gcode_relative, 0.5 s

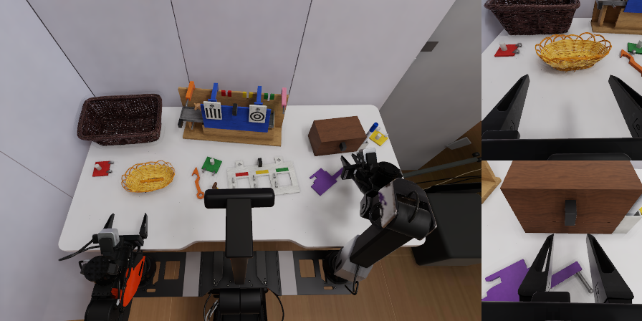R 344 -385 78, 93 12 -36, 13 -99 0, 36. L 129 334 96, 99 2 -14, 2 -100 1, 94. Camera -113 -1 855, 50 -1 -87, -1 -100 0

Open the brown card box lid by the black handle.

T1 G91 G1 X11.0 Y1.8 Z-4.6 A0.1 B-0.7 C0.0 S30.9
